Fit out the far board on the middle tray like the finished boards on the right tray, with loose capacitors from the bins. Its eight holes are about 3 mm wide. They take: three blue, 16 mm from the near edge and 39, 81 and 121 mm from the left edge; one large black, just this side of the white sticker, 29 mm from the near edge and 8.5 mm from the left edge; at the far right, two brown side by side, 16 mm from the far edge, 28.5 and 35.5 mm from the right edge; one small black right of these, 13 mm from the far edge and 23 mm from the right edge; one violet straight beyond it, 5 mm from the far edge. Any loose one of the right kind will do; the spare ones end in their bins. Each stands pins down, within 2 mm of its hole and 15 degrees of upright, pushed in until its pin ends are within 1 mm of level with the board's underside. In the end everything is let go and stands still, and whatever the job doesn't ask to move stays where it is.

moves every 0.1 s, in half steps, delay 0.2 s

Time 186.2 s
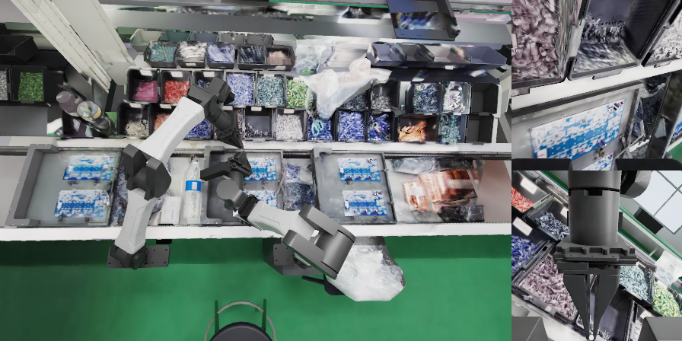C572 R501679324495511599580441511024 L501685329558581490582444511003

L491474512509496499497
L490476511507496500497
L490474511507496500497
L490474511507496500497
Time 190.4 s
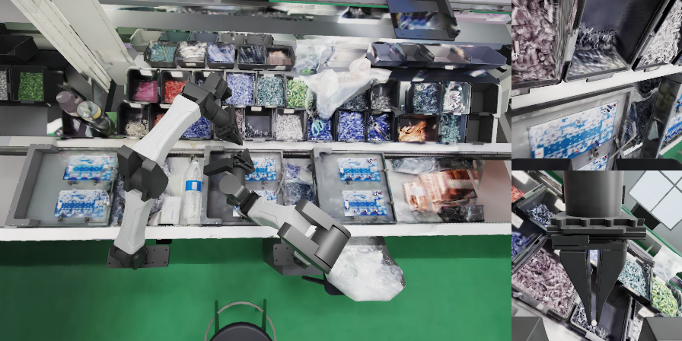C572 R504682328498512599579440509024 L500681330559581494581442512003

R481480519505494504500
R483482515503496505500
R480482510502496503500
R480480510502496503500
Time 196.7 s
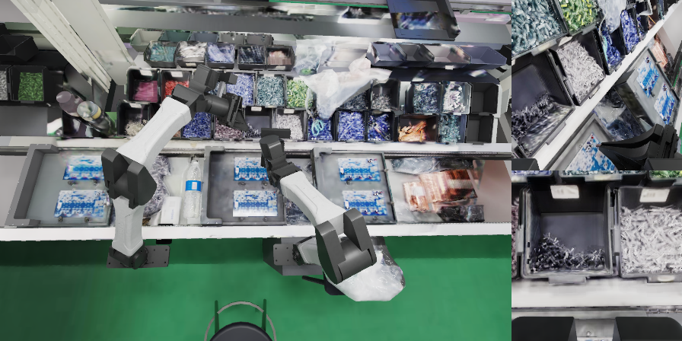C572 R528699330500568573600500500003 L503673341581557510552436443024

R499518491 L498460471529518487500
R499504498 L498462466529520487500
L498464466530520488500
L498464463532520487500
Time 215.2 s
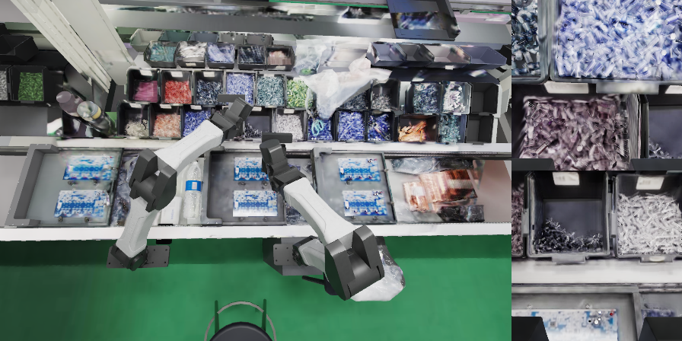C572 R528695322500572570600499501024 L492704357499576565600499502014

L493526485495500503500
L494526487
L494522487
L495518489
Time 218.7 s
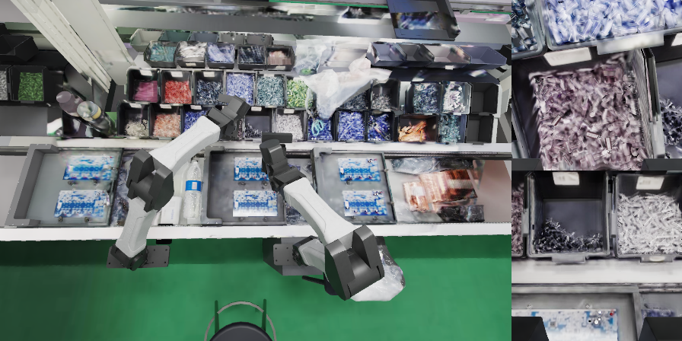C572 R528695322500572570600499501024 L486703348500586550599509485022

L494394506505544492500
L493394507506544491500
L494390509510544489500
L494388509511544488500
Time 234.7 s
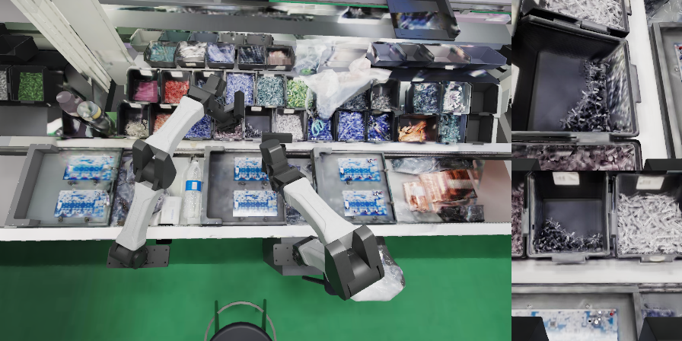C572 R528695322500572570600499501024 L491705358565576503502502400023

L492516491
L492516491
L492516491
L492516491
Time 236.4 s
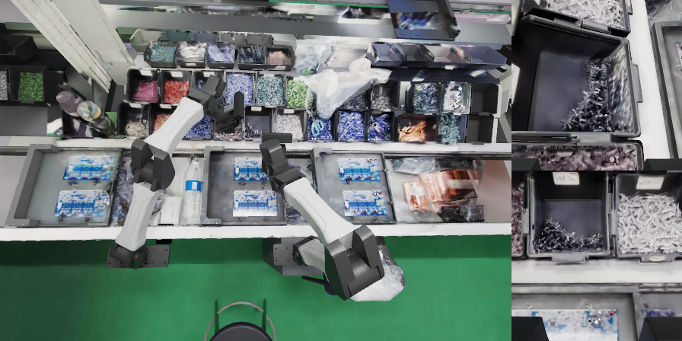C572 R528695322500572570600499501024 L491705358566575504502503400023

L493516493497502502508
L494514494497502502505
L494514499
L496512498
L497510499
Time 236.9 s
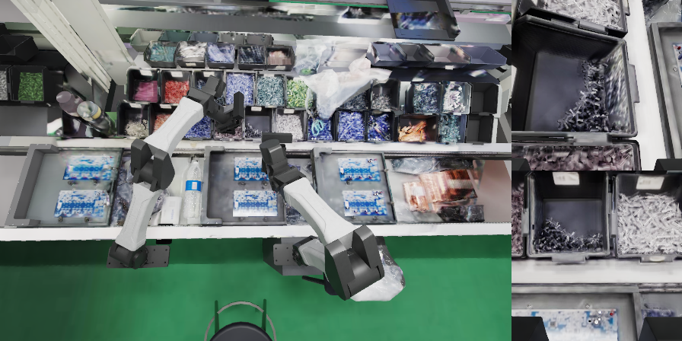C572 R528695322500572570600499501024 L491705358566575503502502400030

L497508499
L498508501
L499506503
L499502503
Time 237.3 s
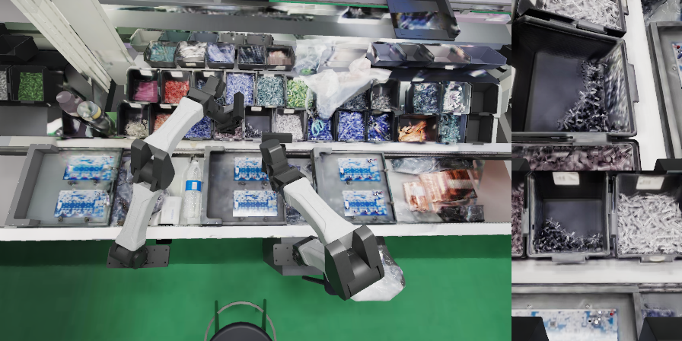C572 R528695322500572570600499501024 L491705358566575503501502400030

L500496504
L500488504
R498498504500498500500 L499462506501496502500
R494496506497494499500 L496434509504494500500
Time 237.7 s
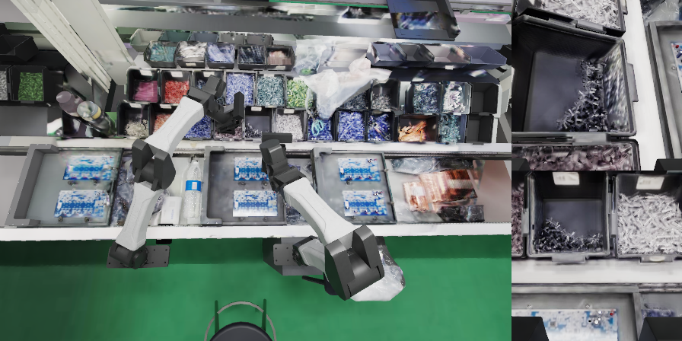C572 R528695322500572570600499501024 L491705357565576501501501400030

R489492512496488498500 L497410514511492498500
R482486520495484496500 L500392519516488495500
R476476529498480497500 L497386514516486495500
R474472530500478496500 L492370510516484495500
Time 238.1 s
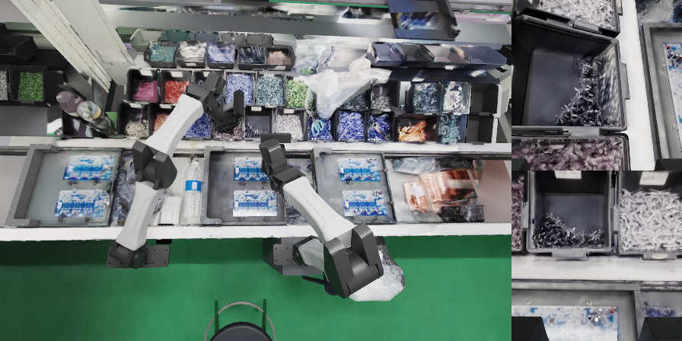C572 R528696322500574568600497503024 L490702356563578500502499400030

R472472531499472494500 L491342508520480495500
R480480524500478496500 L497348514524484490500
R475478527498476497500 L493340507524482490500
R473476529497472495500 L486340500521478492500
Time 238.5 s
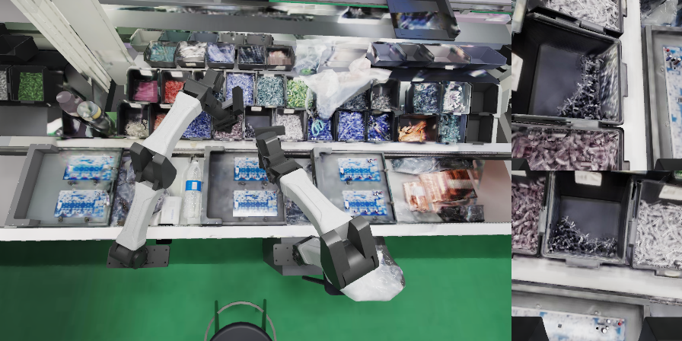C572 R525693325495575566599494513024 L487696355560580503508497400030

R474476530499476498500 L485364495516480495500
R470474535501470497500 L480366487514476496500
R468474539499464494500 L475360487516470495500
R468476539499466494500 L473360484515470493500
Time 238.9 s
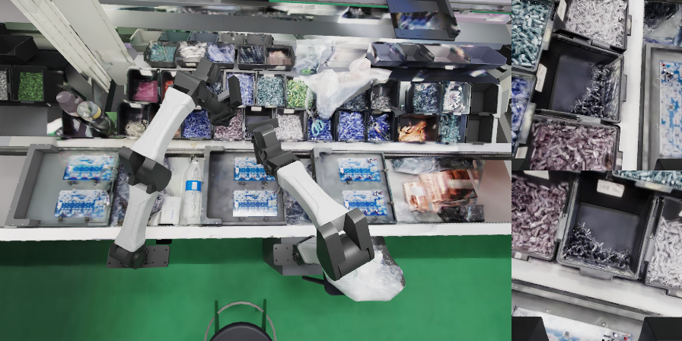C572 R522692329490577564597492525024 L485684354559580510516501401030

R467474542499462494500 L471356476515468493500
R465474543499460494500 L467362469511466495500
R470476542500464496500 L469382470509470495500
R470476542502462496500 L466384467509468495500
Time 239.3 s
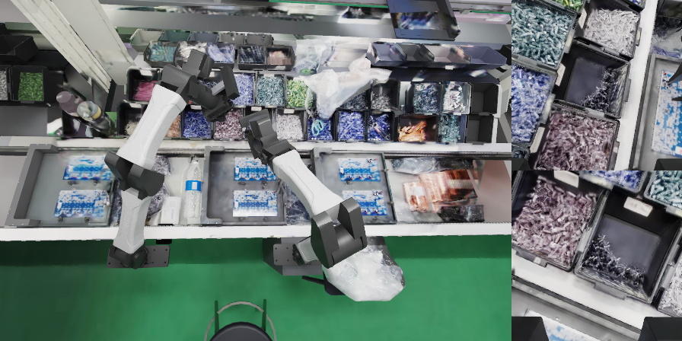C572 R517689334483579559591489541024 L482671352556580520529504404030

R471478541502462496500 L465376463512468493500
R471480541502462496500 L463374459512468493500
R471480544502460496500 L460372454514466492500
R468480548502456496500 L457376449514462489500
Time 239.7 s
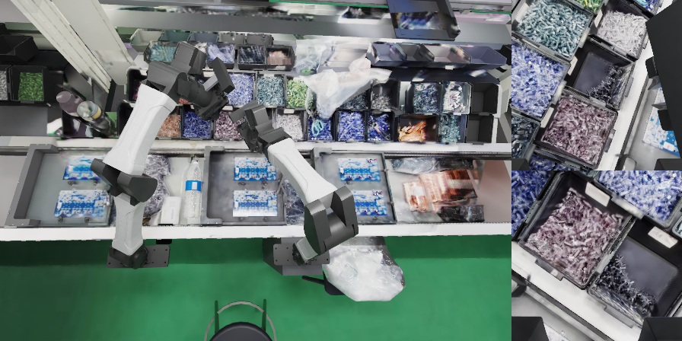C572 R511687339475580554581487557024 L477661348551581528542504409030

R472482543503464498500 L464394457513468490500
R470482547506460499500 L461400456511464488500
R467484549506454499500 L458410451510462489500
R459486556507448500500 L451418443509456488500
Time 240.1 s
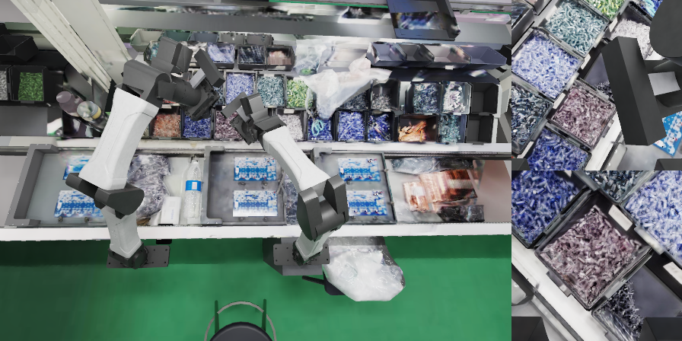C572 R506686345467581548568485572024 L472649341548580537555506417030

R458490557507444500500 L451418443510454486500
R457494555510444501500 L453432447510456486500
R457494555512442504500 L457450454509458488500
R457496552515442505500 L466480464507462489500
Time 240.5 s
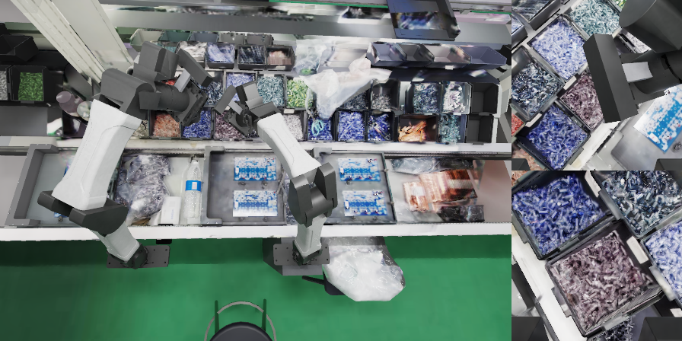C572 R499685352457581539548484586024 L465644334541579546570505429030

R457496552516442507500 L473502475505466490500
R456514551517444508500 L477520479507470489500
R456530551518444510500 L482528478507474489500
R461552543516448511500 L482530476507478489500
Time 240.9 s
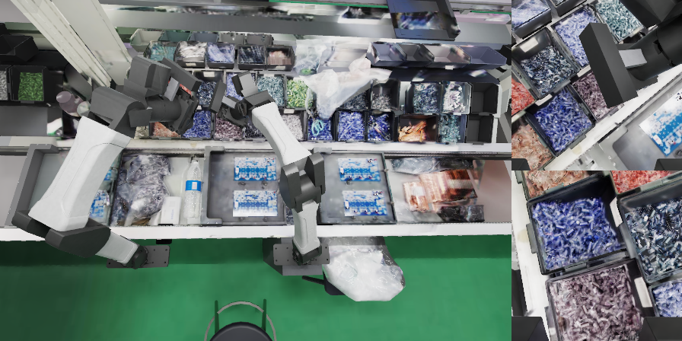C572 R492686359446579529522480595024 L461647330534578553581504442030

R466566540516452511500 L482530476508480490500
R475554532514462510500 L487514480508484490500
R484534527512472509500 L488512481506486491500
R489512523512480509500 L493506485506490491500
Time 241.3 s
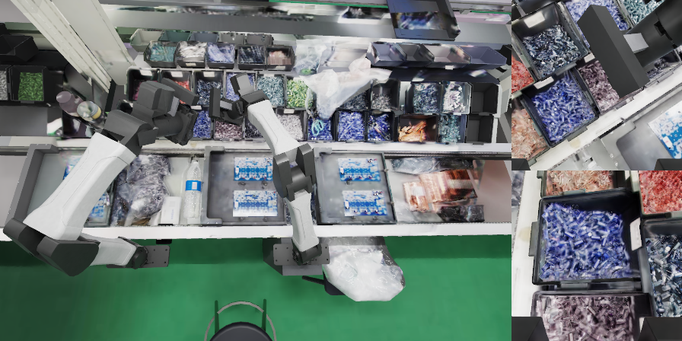C572 R485696364437575519499475597024 L458661327529578556587503451030

R491500524512486509500 L493506485506490491500
R495502522509490506500 L495500489507492493500
R498508520505492504500 L495490491507492493500
R502508518504496502500 L497482495507494493500
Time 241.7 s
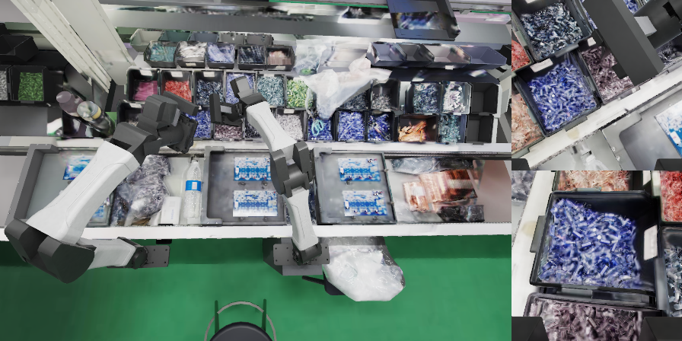C572 R482700366433572515490471595024 L457670325526579555589502454030

R505504516 L500474496509494492500
R507500515 L501472497511494491500
R507500515 L501472497509494492500
R507500515 L501474497509496492500
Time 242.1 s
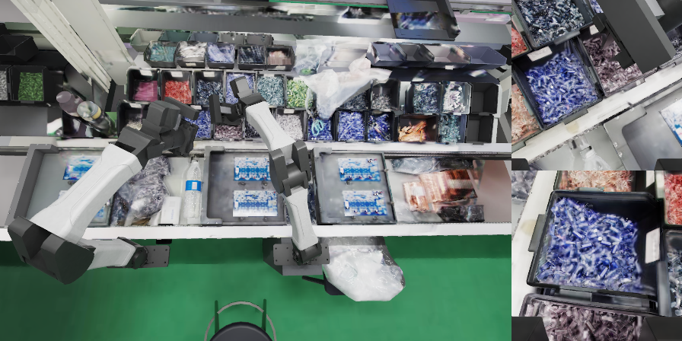C572 R482701366432572514487469594024 L456674324525580554590502456030

R507500512 L502472499509496492500
R504500507 L502470499509496492500
L503464501510496494500
L503462501512496493500
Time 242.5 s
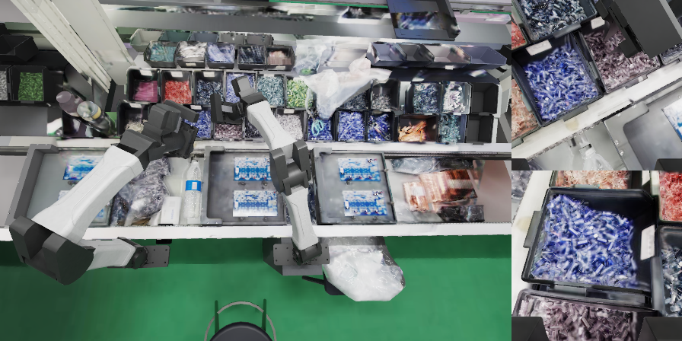C572 R483701368432571515488469594024 L455677323524581553590502457030

L503460501512498493500
L503460501511498491500
L504458502511498491500
L506458501511498491500
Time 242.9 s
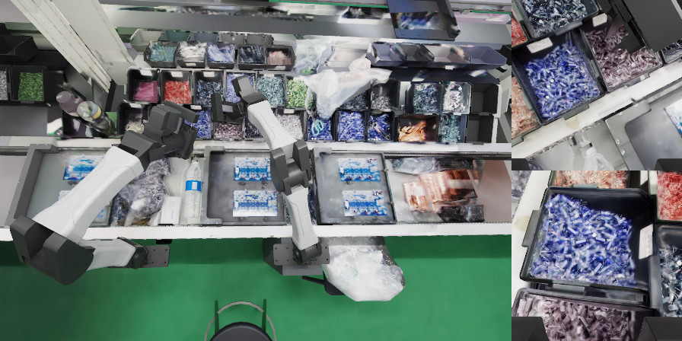C572 R483701368431571515488468594024 L455678323523581554591502458030

L506462501509498492500
L504474502506498494500
L505488504
L505492504
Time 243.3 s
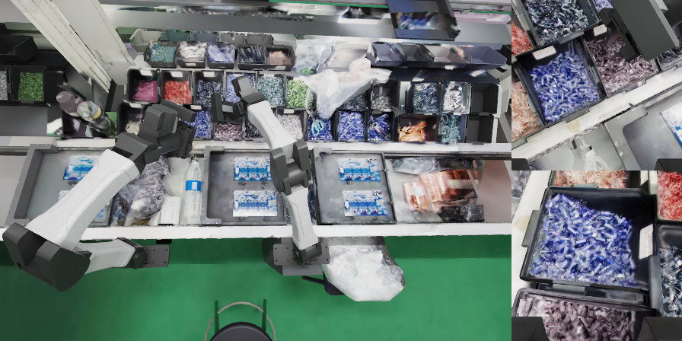C572 R483701368431571515488468594024 L455674323525578557591501459030

L505492504
L503492505
L503492505
L503494505
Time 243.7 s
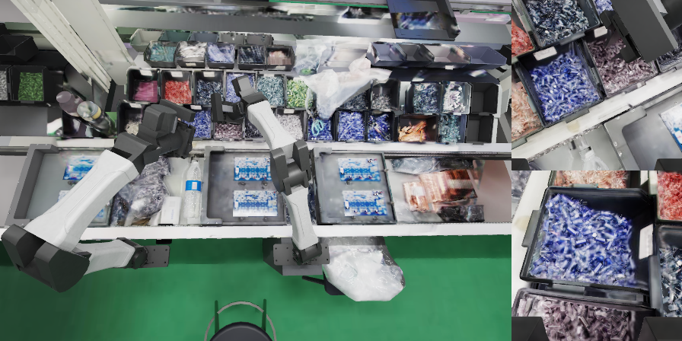C572 R483701368431571515488468594024 L455673323525578557591501459030

L502494503
L502496503
hold
hold
L500504500
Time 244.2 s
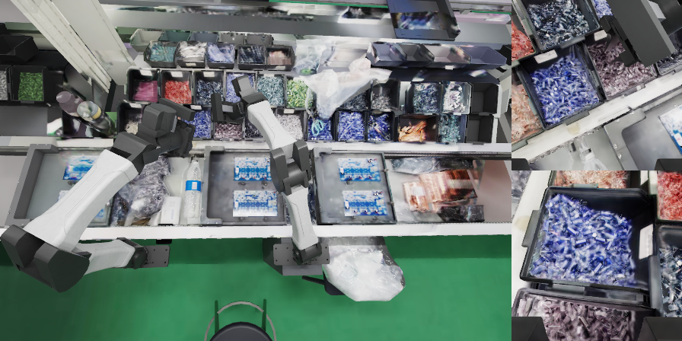C572 R483701368431571515488468594024 L455672324525577558591501459030

L499506498
L499504498
L499506498
L499504498
L499504498
L499504498
R497502499 L499504498
R494502499 L499504498
R487506494 L499504498
R481508493 L499504498
R480512487498500501500 L500504500
R481516481 L500504500
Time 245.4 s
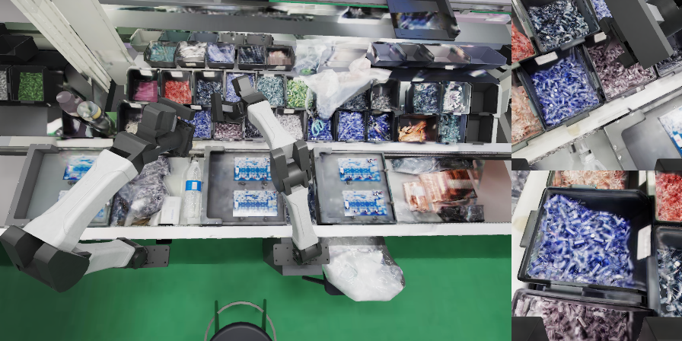C572 R482700369431571516488467594024 L456672324525577558591501459030

R485522479494500499500 L499504498
R488526477492502498500 L500504500
R490526476492502495500 L500504500
R492524476492502495500 L499504498
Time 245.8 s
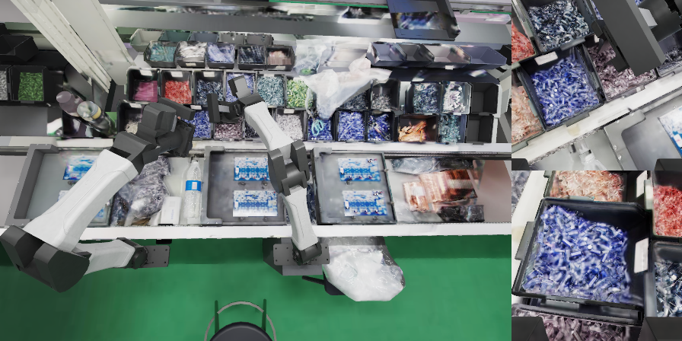C572 R479700369430569517488465593024 L456672324525577558591501459030

R495524480492502495500
R497522480493502497500 L500504500
R502522485493502497500
R504522483492502495500
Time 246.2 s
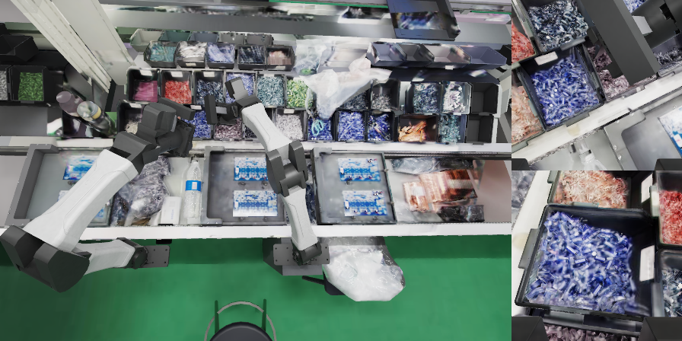C572 R476700367429569516487465593024 L456672324525577558591501459030

R502520485492502495500
R502518485493502497500
R502518485493502497500
R503518486495502496500
R502508492
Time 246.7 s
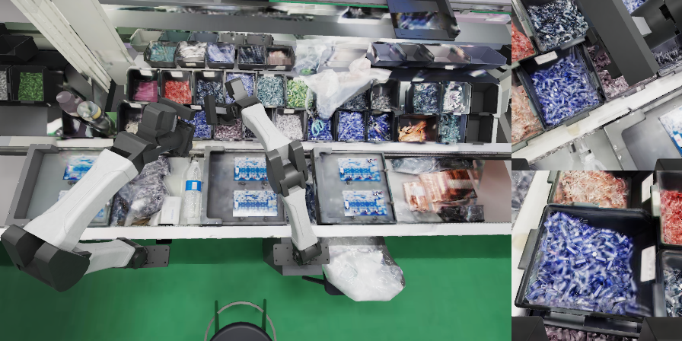C572 R476701367429569515487466593024 L456672324525577558591501459030

hold
R501496502
R501492502
R501494502
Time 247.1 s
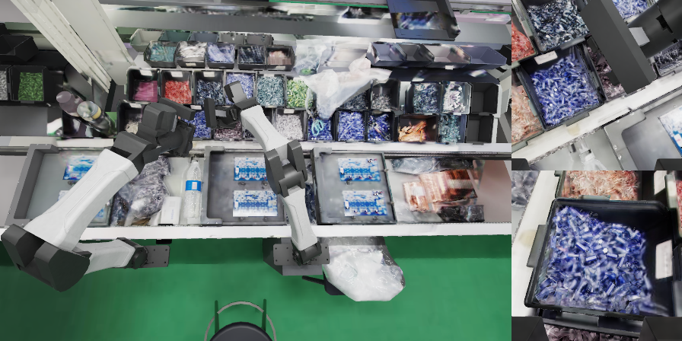C572 R477704365431571514487469594024 L456672324525577558591501459030

R501494502
R501494502
R501494502
R501494502
R501494502
R501494502
R501494502
R501496502
R504498502506496499500
R504502502508492497500
R505506504508492497500
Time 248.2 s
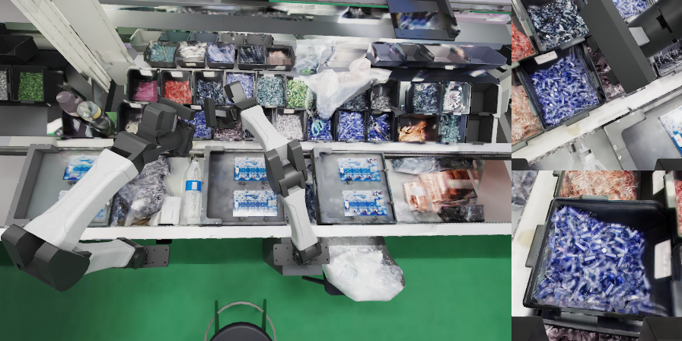C572 R477704365431571515488468594024 L456672324525577558591501459030

R505512504508494497500
R505514504506496499500
R507518503
R507518503
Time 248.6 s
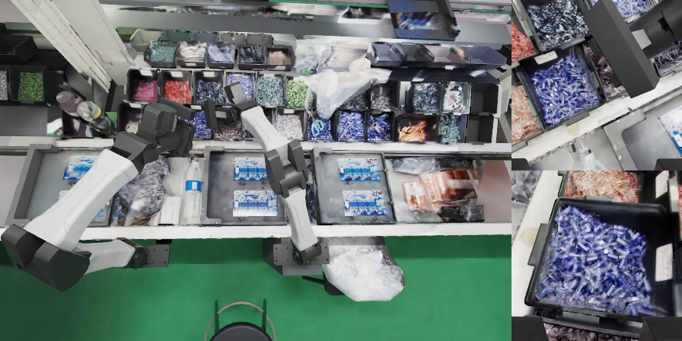C572 R476704365430570515485465593024 L456672324525577558591501459030

R505520504
R505520504
R505520504
R504520502
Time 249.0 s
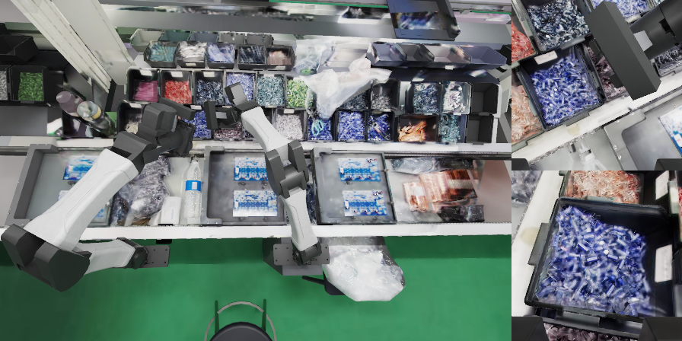C572 R476704365430570515484464592024 L456672324525577558591501459030

R504520502
R506520501
R506520501
R504518500
R503518498
R503518498
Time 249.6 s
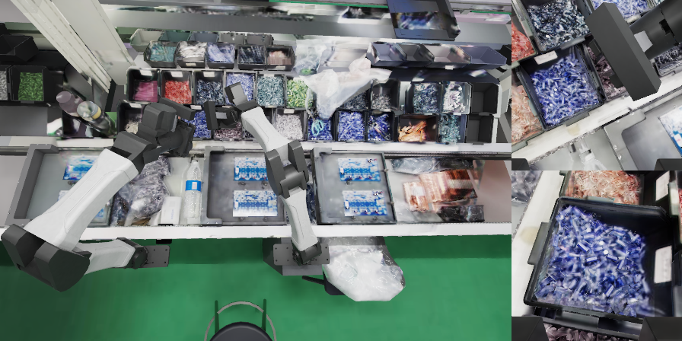C572 R476704366430569516484463591024 L456672324525577558591501459030

R503518498
R503518498
R502516499
R502516499
R502516499
R502516499
R502516499
R502516499
R502516499
R502516499
R502516499
R502516499496500498486
R502516499496500498486
R500512500
R502510499
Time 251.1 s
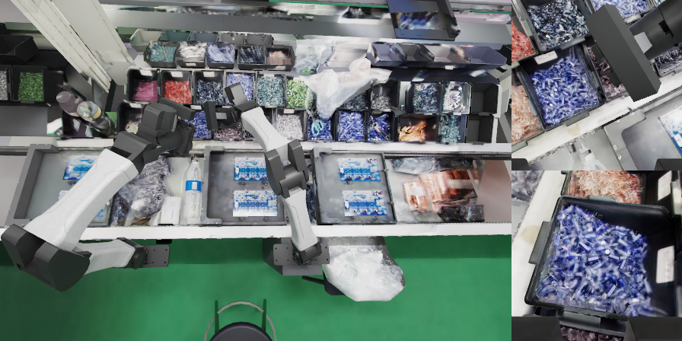C572 R476704365430569515483463591010 L456672324525577558591501459030

R502510499
R502508499
R502508499
R502508499
R502508499494504499500
R502510499491508501500
R501508502488512503500
R501508502483518503500
R501508502480522505500
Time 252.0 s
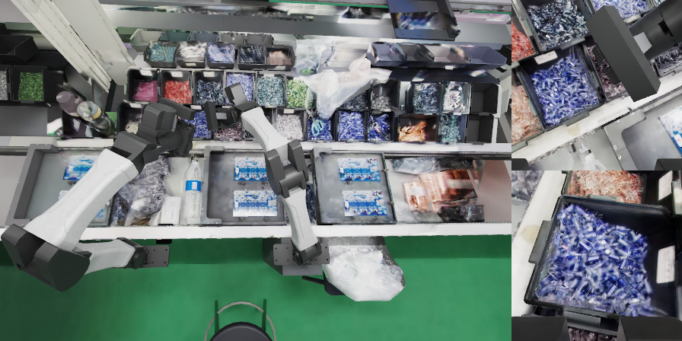C572 R476704366430569515483463591009 L456672324525577558591501459030

R503508501478524506500
R503510501478524506500
R504510502478524506500
R504510502478524506500
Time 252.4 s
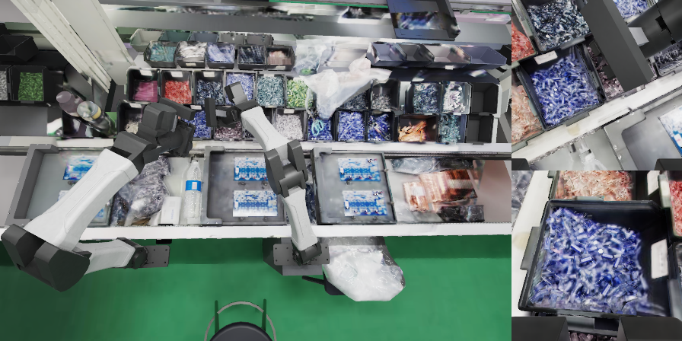C572 R476704366429569516491469595009 L456672324525577558591501459030

R504510502478524506500
R505510504478524506500
R506510501482520504500
R506510501486514504500
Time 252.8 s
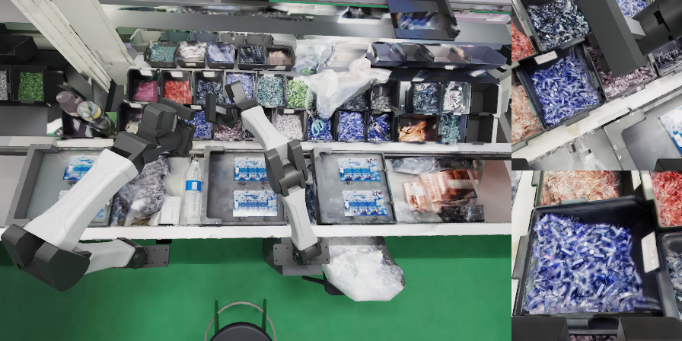C572 R476704366429568517501477597009 L456672324525577558591501459030

R506510501489510502500
R506510501491508501500
R506510501493506500500
R506510501494506501500
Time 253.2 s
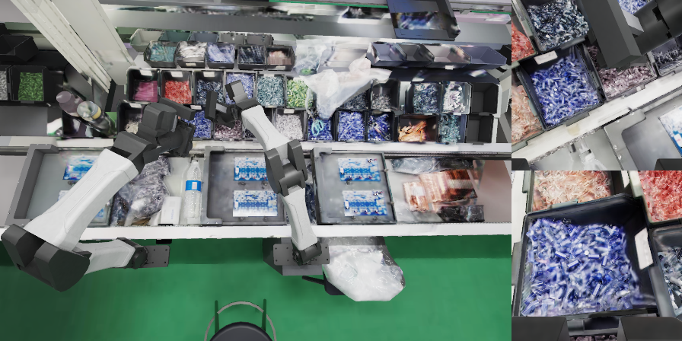C572 R476704366429568518507481598009 L456672324525577558591501459030

R506510501496506500500
R506510501494504499500
R506512501494504499500
R506510501496504500500
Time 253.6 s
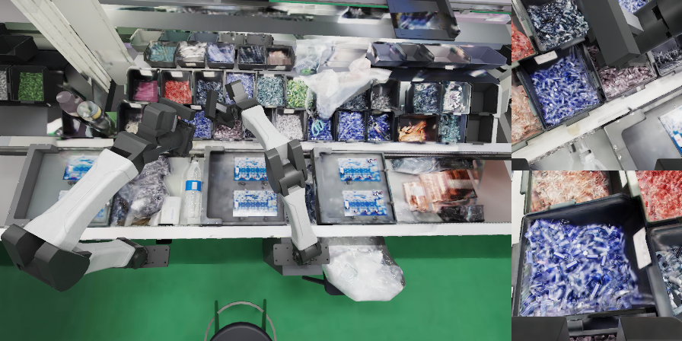C572 R476704366429568518508481598009 L456672324525577558591501459030

R506510501496504500500
R506512501494504499500
R506510501494504499500
R506510501496504500500
R506510501496504500500
R506510501496504500500
R506508501496504500500
R503500501496504500500
R503492501496504500500
R507476500496506500500
R512460500494506501500
R519460500494508501500
R522460505495510503500
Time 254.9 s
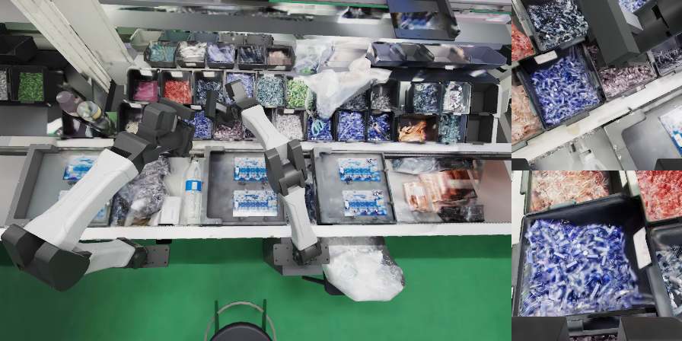C572 R476704366429568518508483598009 L456672324525577558591501459030

R521456511497510507500
R521456508497510507500
R523458507497510507500
R524462504494510506500
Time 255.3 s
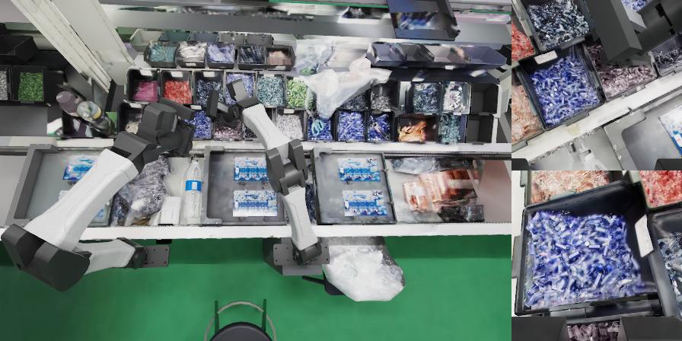C572 R479705365431571517509486599009 L456672324525577558591501459030

R523464502494510506500
R520464502496510505500
R515462502498508504500
R506458501499506506500
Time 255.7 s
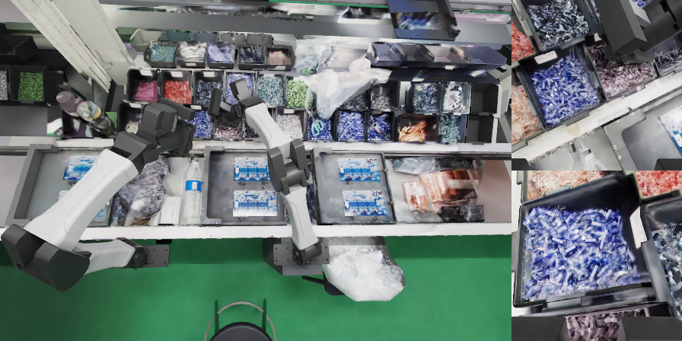C572 R481705366431571517512488599009 L456672324525577558591501459030

R506458501500506504500
R507458503501506506500
R506458501500506504500
R506460501500504504500
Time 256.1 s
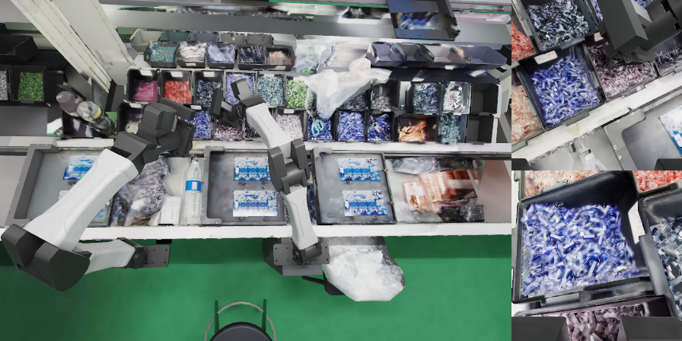C572 R482705366431571517512489599009 L456672324525577558591501459030

R505460504503502505500
R504458510506502506500
R502460511508502505500
R501464509508500505500
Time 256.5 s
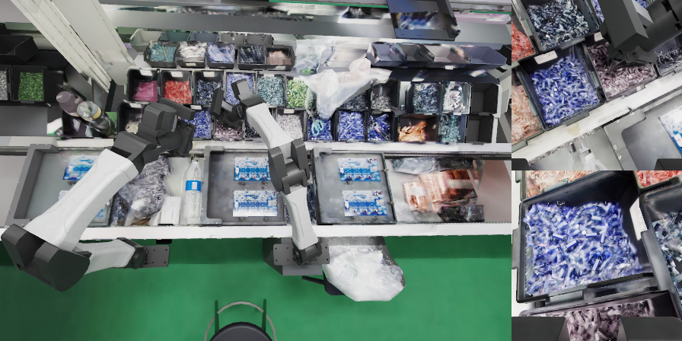C572 R482706365432571515514492599009 L456672324525577558591501459030

R496474505507498503500
R489488497
R486500497
R488504496
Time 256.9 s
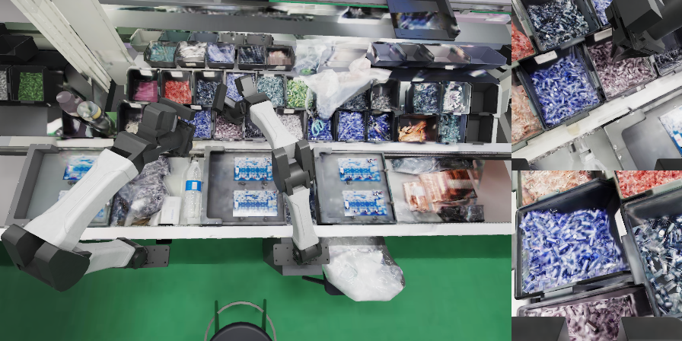C572 R484701367431570519517490598009 L456672324525577558591501459030

R488502496
R492504498
R492504498
R492504498
R492504498
R493502497
R494502499
R498504501
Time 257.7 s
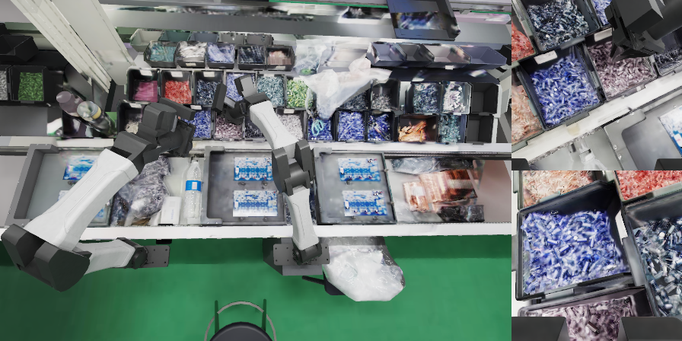C572 R484700366431570519516489598009 L456672324525577558591501459030

hold
hold
hold
R501504502
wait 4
R501494502
R504486502
R509460504499504498500
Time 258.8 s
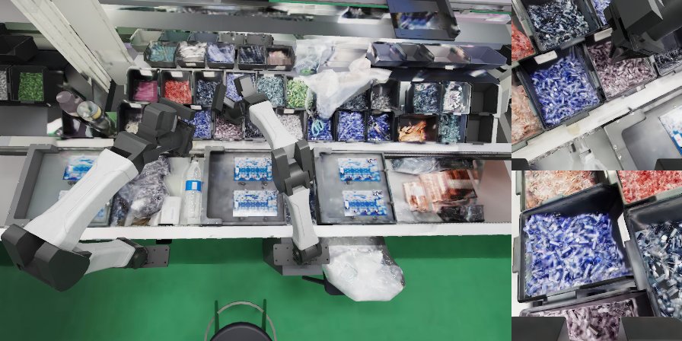C572 R483700366430569519515489598009 L456672324525577558591501459030

R517438501497506499500
R518432506500508500500
R521424503500508500500
R529414498500510500500
